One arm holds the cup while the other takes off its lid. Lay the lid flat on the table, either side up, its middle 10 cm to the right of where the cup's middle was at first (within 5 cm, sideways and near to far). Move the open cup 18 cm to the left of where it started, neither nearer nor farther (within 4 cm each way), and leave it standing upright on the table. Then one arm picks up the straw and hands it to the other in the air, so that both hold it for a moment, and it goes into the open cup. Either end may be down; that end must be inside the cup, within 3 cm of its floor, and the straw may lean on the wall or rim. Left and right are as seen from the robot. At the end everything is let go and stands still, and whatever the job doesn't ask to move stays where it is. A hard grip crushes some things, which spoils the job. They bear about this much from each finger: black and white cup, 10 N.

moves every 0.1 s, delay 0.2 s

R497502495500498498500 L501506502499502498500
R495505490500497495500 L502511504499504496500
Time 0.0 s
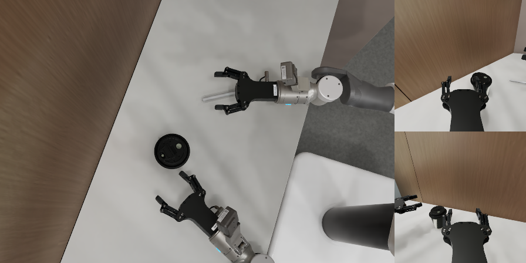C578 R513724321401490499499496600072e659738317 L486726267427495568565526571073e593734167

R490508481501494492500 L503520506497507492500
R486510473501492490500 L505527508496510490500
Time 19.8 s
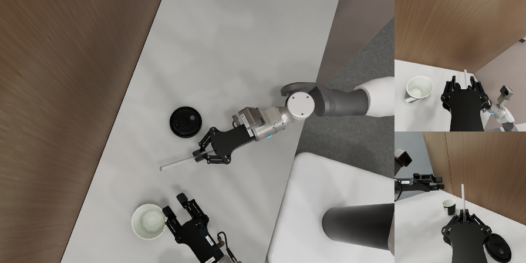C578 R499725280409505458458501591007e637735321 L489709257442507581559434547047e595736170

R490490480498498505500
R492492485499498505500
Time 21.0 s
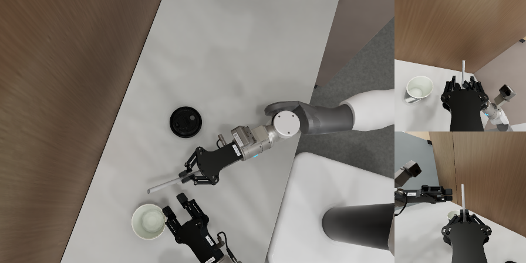C578 R492719267411491455455501589007e629735314 L489709257442507581558434547047e595736170

R499498500
R499498500
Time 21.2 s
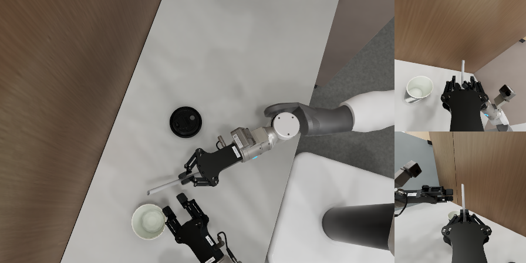C578 R492719267411491455455500589007e629735313 L489709257442507581558434547047e595736170

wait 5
L497501506501500500494
L494502513501501500494
L493503516501501500489
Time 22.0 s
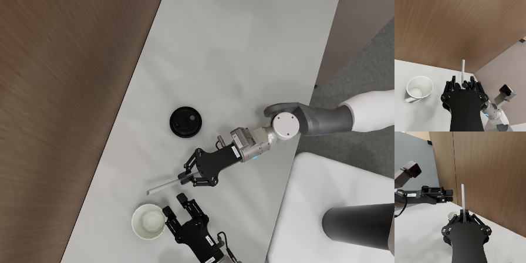C578 R492719267411491455455500589007e628735313 L489709257442506581558434547045e594735171

L493502514500500500492
L494502512500500499495
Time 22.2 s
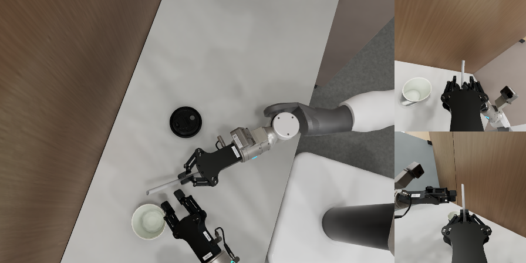C578 R492719267411491455455500589007e628735314 L488709260442506581559434546041e593735172

L494501510
L496501507
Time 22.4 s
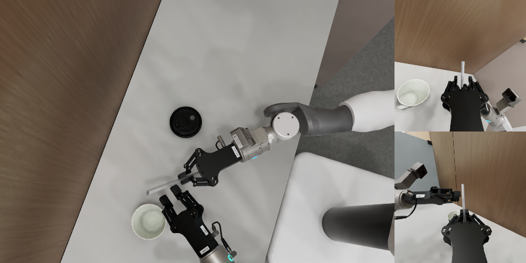C578 R492718267411490455455500589007e628735314 L487710263442506582559433546035e592735174

L496502506500500500495
L496502506500500500495
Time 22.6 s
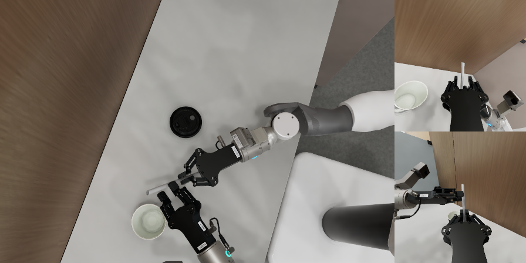C578 R492718267411490455455500589007e628735314 L485710265443506582558433546035e590735176

L496501506
L496501506
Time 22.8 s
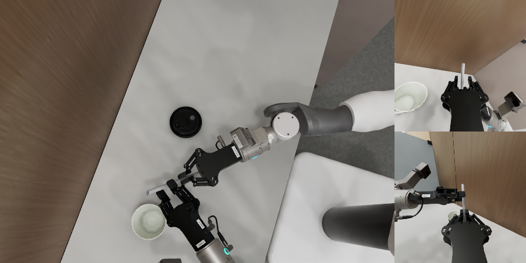C578 R492718267411490455455500589007e628735314 L485710265442506582558433546032e590735176

L497501504
L499501502500500500476
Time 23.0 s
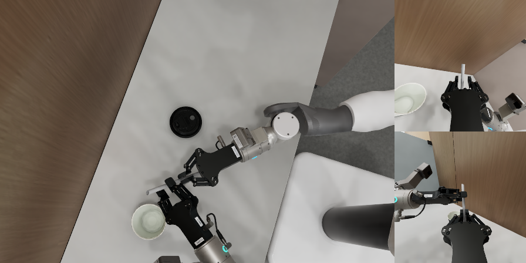C578 R492718267411490455455500589007e628735314 L484710267442506582558433546030e589735177

L499501501500500500476
L500501501500500500486
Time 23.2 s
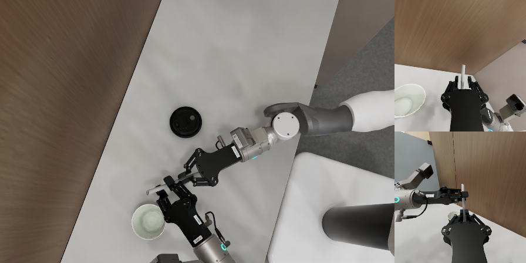C578 R492718267411490455455500589007e628735314 L483710267442506582558433546025e588734178

hold
hold
